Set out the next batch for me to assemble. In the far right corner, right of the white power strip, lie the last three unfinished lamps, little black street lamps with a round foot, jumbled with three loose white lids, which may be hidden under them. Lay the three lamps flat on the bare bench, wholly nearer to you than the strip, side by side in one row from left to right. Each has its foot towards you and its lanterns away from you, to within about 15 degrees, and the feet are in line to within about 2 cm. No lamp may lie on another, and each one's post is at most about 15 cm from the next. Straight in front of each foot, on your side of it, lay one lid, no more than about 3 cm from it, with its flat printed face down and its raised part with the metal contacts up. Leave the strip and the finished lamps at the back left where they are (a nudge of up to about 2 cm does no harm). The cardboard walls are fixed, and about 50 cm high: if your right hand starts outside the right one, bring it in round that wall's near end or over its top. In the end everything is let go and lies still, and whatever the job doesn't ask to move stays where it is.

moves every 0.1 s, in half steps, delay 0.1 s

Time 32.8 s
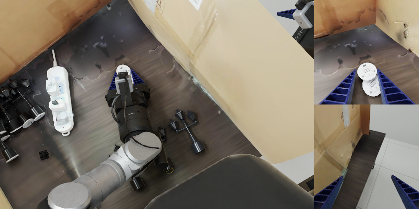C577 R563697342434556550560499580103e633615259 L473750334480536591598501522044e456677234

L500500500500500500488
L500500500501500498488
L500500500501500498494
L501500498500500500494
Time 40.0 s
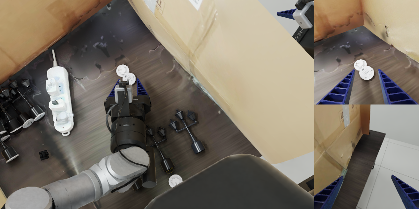C577 R563697342434556550560499580103e633615259 L477742326495538592600500505051e440671232

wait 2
L501530498503498500500
L502558497503496500500
L502560501
L496538517e537532485
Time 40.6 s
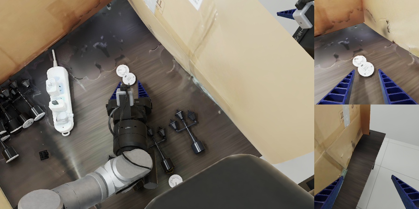C577 R563697342434556550560499580103e633615259 L478749326494537593600499506051e444675230

L493518520e526524487
L494514513
L499504509502498501494
L502500504502498501494
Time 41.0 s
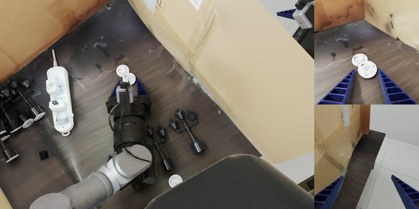C577 R563697342434556550560499580103e633615259 L477753329494537593600500507050e449679229

L500500500500498500488
L500500500500500500488
L503500500500500500488
L503500500500500500488
